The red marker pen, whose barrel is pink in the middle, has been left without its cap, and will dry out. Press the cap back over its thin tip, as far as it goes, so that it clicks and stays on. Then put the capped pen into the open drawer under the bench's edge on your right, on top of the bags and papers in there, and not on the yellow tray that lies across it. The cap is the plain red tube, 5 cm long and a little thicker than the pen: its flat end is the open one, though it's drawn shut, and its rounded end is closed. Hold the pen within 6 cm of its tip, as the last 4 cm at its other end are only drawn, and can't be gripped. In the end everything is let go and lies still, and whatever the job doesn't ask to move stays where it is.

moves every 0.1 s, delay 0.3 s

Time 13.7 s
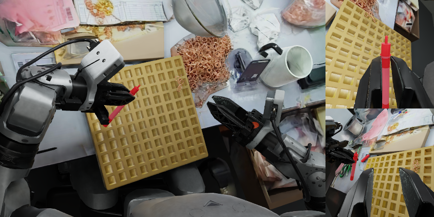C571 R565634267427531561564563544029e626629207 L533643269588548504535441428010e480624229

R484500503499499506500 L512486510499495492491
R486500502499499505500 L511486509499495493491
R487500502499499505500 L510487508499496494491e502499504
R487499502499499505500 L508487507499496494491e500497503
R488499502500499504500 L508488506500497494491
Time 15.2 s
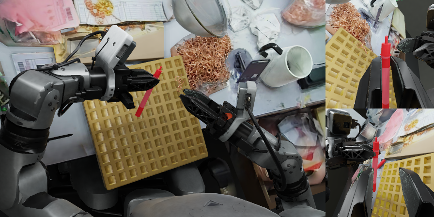C571 R553636270422522558552575541029e617639213 L542637276594531514533427440010e485628233

R493495500501499503500 L504490504501499496491e498496501
R493496500501499503500 L504490504501499496491e498495501
R494497500 L505490504502499496491
R493496500501499503500 L506490503501499496491
R493495500501498503500 L506489503501499496491
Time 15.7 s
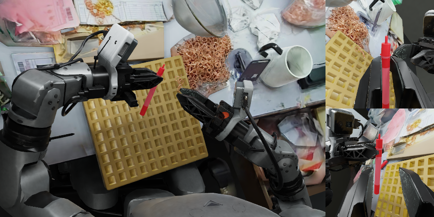C571 R551636270421521558550576541029e616640213 L543636277594529516532426442010e486629233

R493495500501498503500 L505489503501499496491
R493496500501498503500e492505502 L505489504501499496491
R494495499501499503500e492505501 L503490503502499496491
R496496499 L502491503502500497491
R498496499 L501491502502500497491
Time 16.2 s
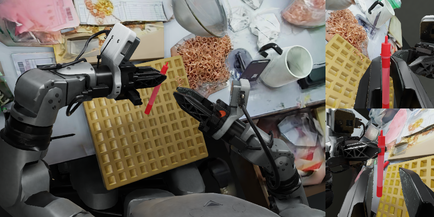C571 R549636271421519558548578540029e614640214 L545636278595526517531424443010e486629233

R498496499 L502491502502500498491
R498496499 L501492502
R498496499 L502491502
R498496499 L502491501502501498491
R498496499 L501491501502501498491
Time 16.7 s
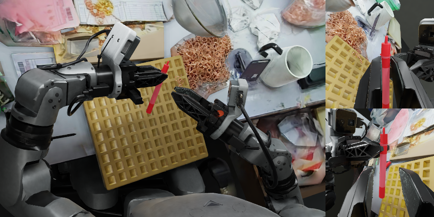C571 R549636271420519558547578541029e613641214 L545636278595526518531424444010e486629233

R498496499 L501491501502501498491
R498496499 L501492501502500498491
R498496499 L501492502
R498496499 L501492502503500498491
R498496499 L502491501503501498491
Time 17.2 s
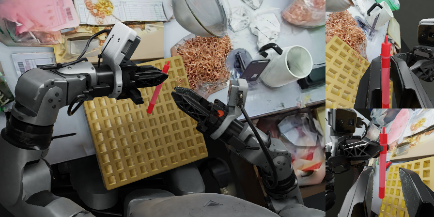C571 R549636271420518558547578541029e613641214 L545635278595525518531423444010e486629233

R498496499 L501491501503501498491
R498497499 L501493502
R499498499 L501493502
L501493502
L501493502
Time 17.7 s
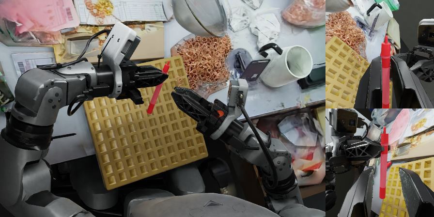C571 R548635271420518557547578541029e613642214 L545635278595524517530423443010e486629233

L501493502
L501493502
L501493502
L501493502
L501493502
L501494502
L501495501
L500497501
L500497500
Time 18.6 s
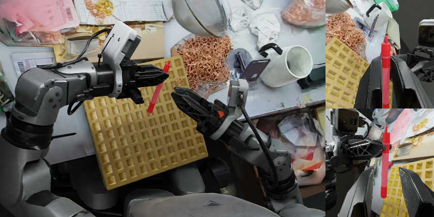C571 R548635270420517557546578542029e612642214 L545634278595524518530424442010e486629233

L500497500
R497501501499500500493 L500498500
R494502502499500500492 L500498500
R492503503499500501495 L500498500
R493505503 L500498500
R494504503 L500498500
R494502503500501501500 L500498500
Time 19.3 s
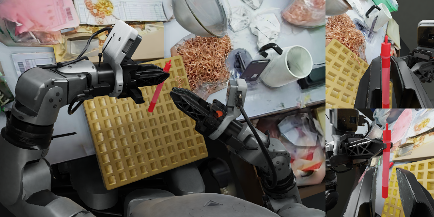C571 R547635271419517557546579542022e611642214 L545634278596524518530424442010e486629234

R494502503
R495502502
R495502502
R496500503
R496500503
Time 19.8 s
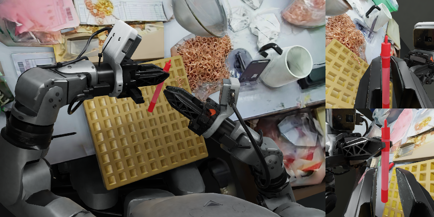C571 R545636271420517558546579541022e609643215 L545634278595524518530424442010e486629234

R496501503
R495501503
R496501504
R496501504
R496501503
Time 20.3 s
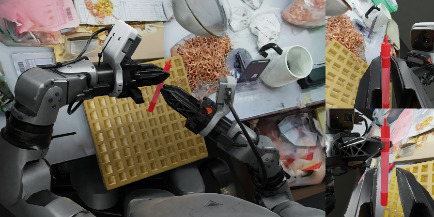C571 R543637272420516557546579541022e608644216 L545633278596523518529424442010e486629234

R496501503
R496501503
R497501503499501500479
R498500502499501500479
R499501501499501500491
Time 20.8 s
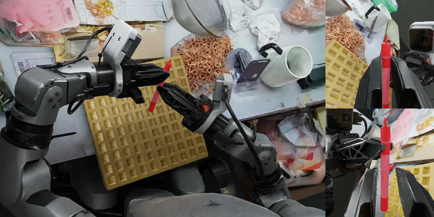C571 R542637273420517557546579541022e607644217 L545633278596523518529424442010e486629234

R500501501499501500491
R500501501500501500491
hold
hold
hold
hold
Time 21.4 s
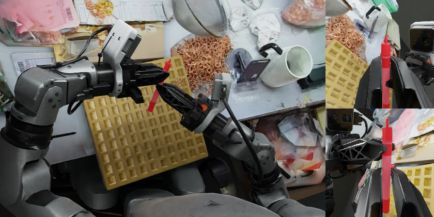C571 R541637273420516558545579541010e606644217 L545633279595524518530425442010e486629234

hold
hold
L501500500500500500521
L501500500500500500521
L500500500499500500516
R499498499
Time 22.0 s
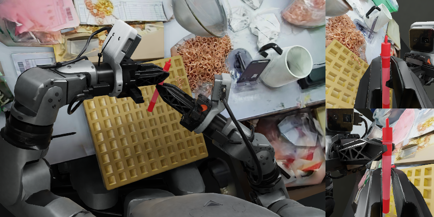C571 R541637273420516558546579540010e606644217 L545633278596523518530424441013e486629234

R499498499 L499502501
R499498499 L499503501
R499498499 L499503501
L486500500
L473497498
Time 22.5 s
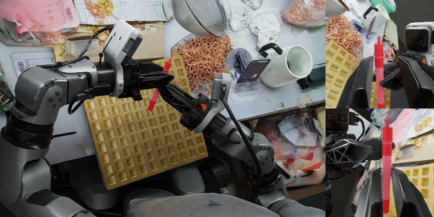C571 R542637274421517559546579540010e606644217 L546633278596522517528424441029e485628233

L466498498499499507500
L467502498498500513500
L468507500496501519500
L467512501495501523500
L468519503494501525500e493466506
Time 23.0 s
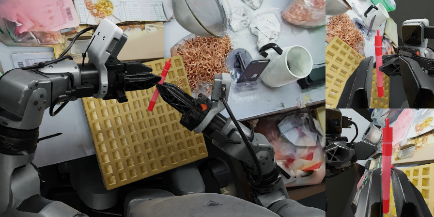C571 R542637274421517559546579540010e606644217 L537630277595527516531425441029e482622232

L468524504493501526500e496468506
L468527505493501526500
L468529506493501526500
L466529506494500527500
L465529506494500527500
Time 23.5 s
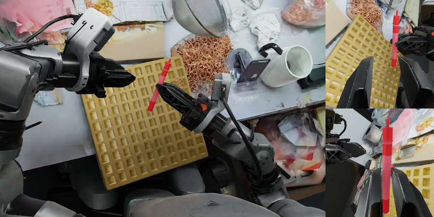C571 R541637274421517558546579540010e606644217 L526633277583556508550435442029e479609235

L464528506495499527500
L463526507495500527500
L464525507495500527500
L463524507496501527500
L462524506496501528500
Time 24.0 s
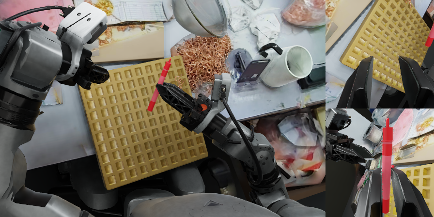C571 R541637274420517558546579540010e606644217 L515642278559581499566451444029e482602240

L462522507497501528500
L463522507497501528500
L464520507497501526500
L472513506499500519500
L477512505500500517500
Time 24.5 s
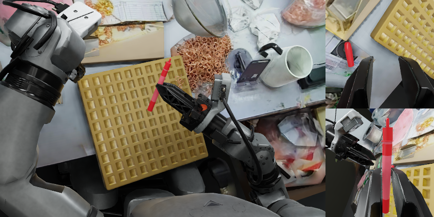C571 R541637274420517558546579540010e606644217 L503651280528596490577472443029e487600245

L482513505500500516500
L484514505500500516500e512502508
L484512504500499515500e510501507
L487507502501498510500
L490506502501499509500
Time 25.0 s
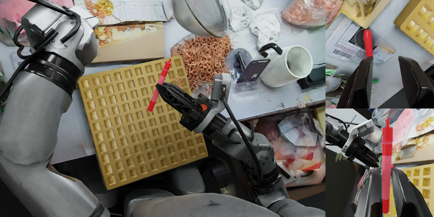C571 R541637274420517558546579540010e606644217 L498658281506599485579486440029e491601249

L490505503501499509500
L491506503500499509500
L490506503501499509500
L488505503501499510500
L488505503501499510500
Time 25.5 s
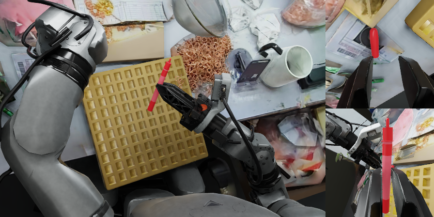C571 R541637274420517558546579540010e606644217 L498661280498598482579491440029e494602251

L489502504502499508500
L488500504502499507500
L489499504502499506500
L489499504502499505500
L490498505503499505500
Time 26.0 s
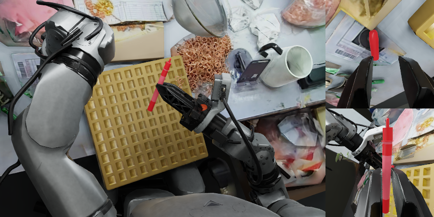C571 R541637274420517558546579540010e606644217 L497663280492598481580495440029e496604252

L490498505503499504500
L490498504503499504500
L490498504502499504500
L491499504502499504500
L491499504502500505500
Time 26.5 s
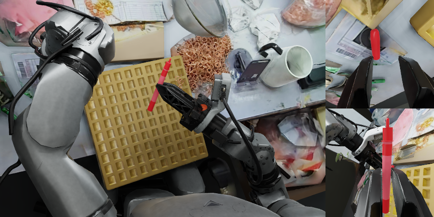C571 R541637274420517558546579540010e606644217 L497663280492598481580495440029e496604252

L491499504503500505500
L491499504502500505500
L491498504502499504500
L490498505502499504500
L490498505503499504500
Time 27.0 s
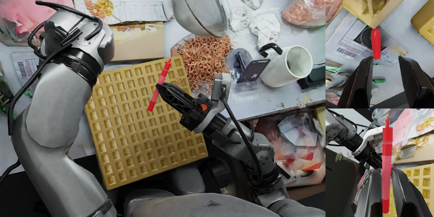C571 R541637274420517558546579540010e606644217 L497663280491598481579496439029e496604252

L490498505503499505500
L491498505503499504500
L491498504502499504500
L491498504502500504500
L491498504502500504500
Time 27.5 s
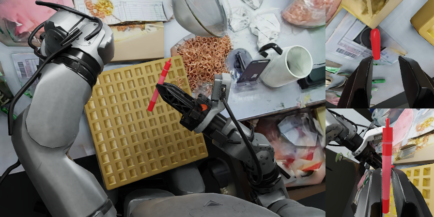C571 R541637274420517558546579540010e606644217 L497663280491598481580495440029e496604252

L491498505503499505500
L491498505503499505500
L491498505503499505500
L491498504502500504500
L491498504502500504500
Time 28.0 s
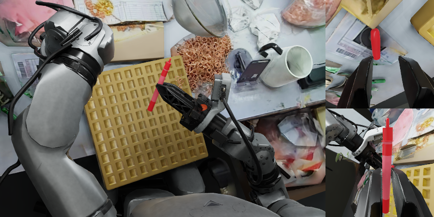C571 R541637274420517558546579540010e606644217 L497663280491598481580495440029e496604252

L491500505503500504511
L490502506503499505511
L489503506503499505507
L489503506503499505500
L488503506503499505500
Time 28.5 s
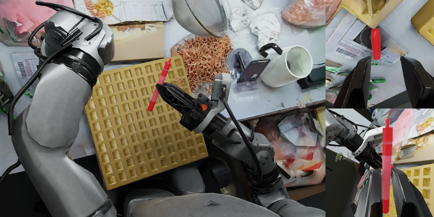C571 R541637274420517558546579540010e606644217 L497664280491598481580495440039e496604252

L489504506503499505500
L489504507503499505500
L489503506503499505500
L488503506503499505500
L488504506503499505500
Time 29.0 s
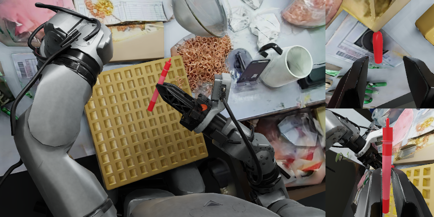C571 R541637274420517558546579540010e606644217 L496666280491598481580496440040e497606252

L488504506503499505500
L489503506503499505500
L489503505502499505500
L490504505502500505500
L490505504502500505500
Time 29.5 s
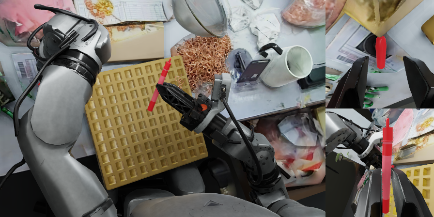C571 R541637274420517558546579540010e606644217 L495668281490598482581497441040e498607253

L489504504502500505500
L490503505503499505500
L489503505503499505500
L490504504502499505500
L490503504502500505500
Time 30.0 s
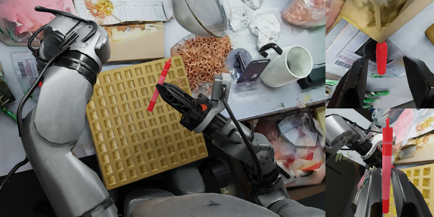C571 R541637274420517558546579540010e606644217 L495671281490598482580497441040e498609253

L490503504502500505500
L489503503502500505500
L489503504502499505500
L489503504502499505500
L500500500500500500500
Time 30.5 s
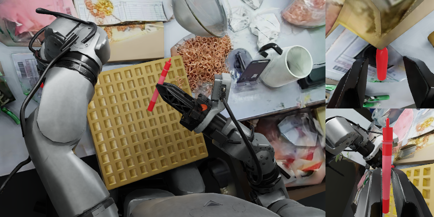C571 R541637274420517558546579540010e606644217 L496673281490598482581497441040e499610253

L500500500
hold
L496501501
L496501501501499502460
L495500501501499502460
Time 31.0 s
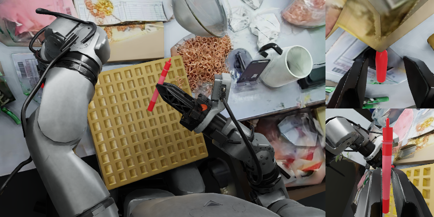C571 R541637274420517558546579540010e606644217 L496673281491598482581497441040e499611253

L495500501500499503474
L494500501500500503489
L493500501500500504489
L493500501501500503489
L492500501501500504490
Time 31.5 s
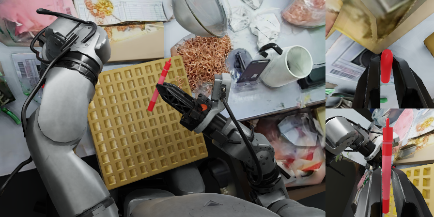C571 R541637274420517558546579540010e606644217 L497673281492598482581496442012e499611253

L493500501501500503490
L492500502501500504490
L492500502501500504490
L492500502501499504490
L492500501501499504490
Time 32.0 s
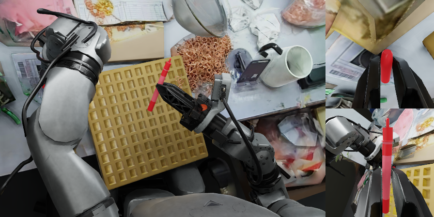C571 R541637274420517558546579540010e606644217 L497673281492598482581495441012e500611253

L492500501501499504490
L492500502501500504490
L492500502501500504490
L492500502501500504490
L492500501501500503490
L492500501501500503490
L492500502501500504490
L492500502501499504490
L492500502501499504490
L492500501501500504490
L492500502501500504490
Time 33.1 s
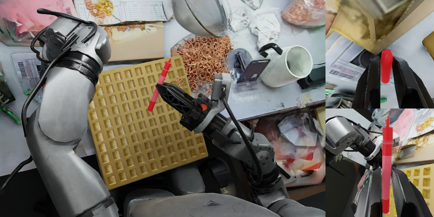C571 R541637274420517558546579540010e606644217 L497673281492598482581495441012e500611253

L492500502501500504490
L492500502501500504490
L492500501501500504490
L492500501501500504490
L492500502501500504490
L492500502501499504490
L492500502501499504490
L492500502501500503490
R501501500500499499491 L493496502502500502490
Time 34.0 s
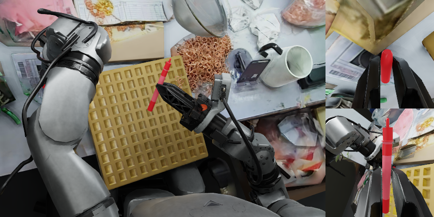C571 R541637274420517558546579540010e606644217 L497673281492598482581495441013e499611253

R502502500 L493491501503499501490
R504503500502497497491 L496487501506497497490
R505505500503496495491 L499484503508496494490
R506505500504495494491 L502483504509496492490
R506505500505495494491 L506484503509496491490
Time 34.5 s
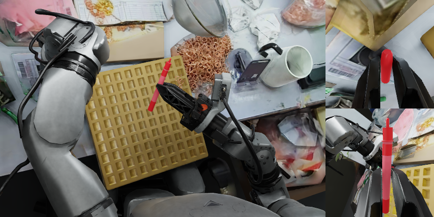C571 R542637273420517557546578542010e607644218 L497671281495598483581494442013e497610252

R506505500505496494491 L507485502510496490490
R506505500505496493491 L509486502510496490490
R506505501505496493491 L510486503510496490490
R507505501505496493491 L511486504510496490490
R507505501505496494491 L510485504510495490490
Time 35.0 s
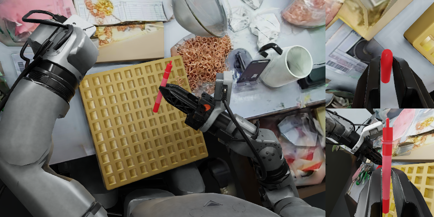C571 R544639273417519552548572551010e611642219 L500665280512599495584487446013e488608246

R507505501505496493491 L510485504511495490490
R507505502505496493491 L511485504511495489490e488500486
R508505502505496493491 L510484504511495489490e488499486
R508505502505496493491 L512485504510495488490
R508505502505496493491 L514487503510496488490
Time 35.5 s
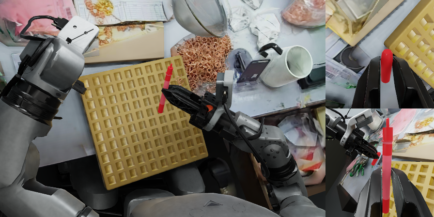C571 R545640272415523547550563559010e614639221 L506660280529595509584480449013e483611240

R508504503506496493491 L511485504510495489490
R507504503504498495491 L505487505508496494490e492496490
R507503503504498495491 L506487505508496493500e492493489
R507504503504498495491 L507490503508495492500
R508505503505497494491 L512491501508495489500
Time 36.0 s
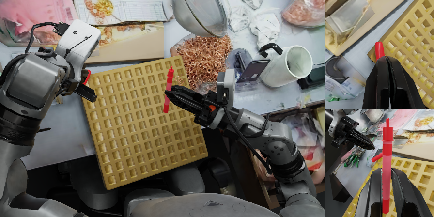C571 R547642272414527542550555567010e617637222 L512655280544587522582471450000e479613234

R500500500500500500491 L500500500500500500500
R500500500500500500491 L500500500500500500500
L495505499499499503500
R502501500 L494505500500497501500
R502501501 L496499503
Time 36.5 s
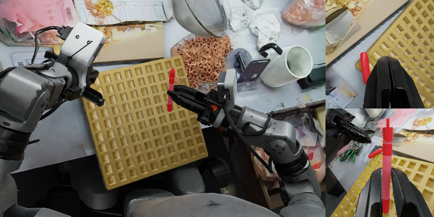C571 R548642272413528541549551570010e618636223 L517651280552582526579467449000e477612231

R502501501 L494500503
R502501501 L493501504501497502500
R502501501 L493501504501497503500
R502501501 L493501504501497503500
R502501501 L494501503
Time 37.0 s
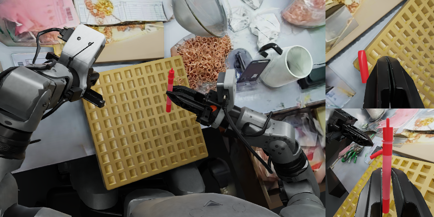C571 R548642272413528541549551571010e618636223 L516653279552581526579465450000e477612231

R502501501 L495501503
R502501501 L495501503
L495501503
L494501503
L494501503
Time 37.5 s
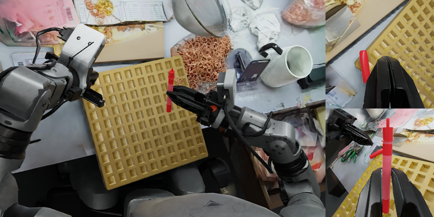C571 R548642272413528541549551571010e618636223 L516653279551582526580466450000e477612232

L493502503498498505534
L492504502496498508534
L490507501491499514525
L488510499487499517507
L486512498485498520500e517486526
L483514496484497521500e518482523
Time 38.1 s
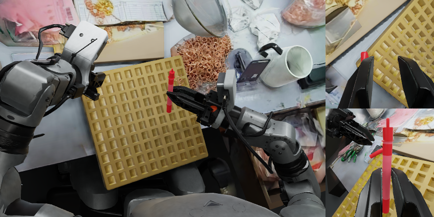C571 R548642272413528540549551571010e618636223 L516652280546585523581469450033e479611235

L484514495484498521500
L485515495484498520500
L485512496488498516500
L485511496490497515500
L486510497490498515500
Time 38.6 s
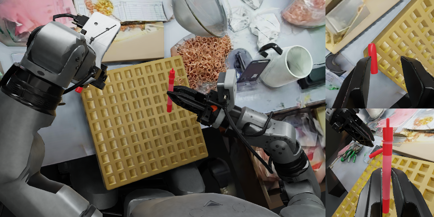C571 R548643272413528541550551571010e618636223 L514655280523597505586482453034e487605246

L488507499491498514500
L485507500492498514500
L483506502494497514500
L485504502496498511500
L486502503499498508500
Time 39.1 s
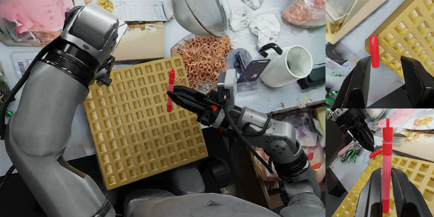C571 R548642272413528541550551571010e618636223 L513658278508599489589488455034e496600252

L487500504501498505500
L490499504502499504500
L491499505502499504500
L491499505502499504500
L492499505502499504500
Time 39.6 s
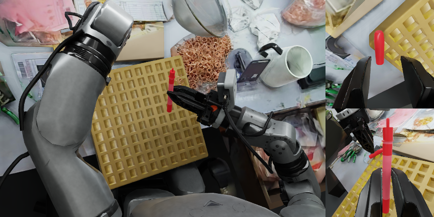C571 R548642272413528541550551571010e618636223 L512659278503599484589490456034e500598254

L491500505503499504500
L492499505503499504500
L493499504502499503500
L494500502501499503500
L493500503501499503500
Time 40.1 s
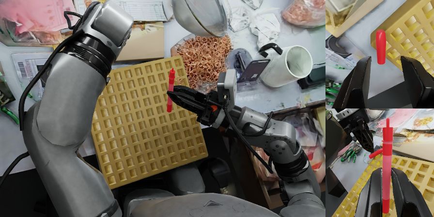C571 R548642272413528541550551571010e618636223 L511659278501599485590492456034e500598254

L493500503501499504500
L493500503501499504500
L492500504502499504500
L491499504502498503500
L492499504502498503500
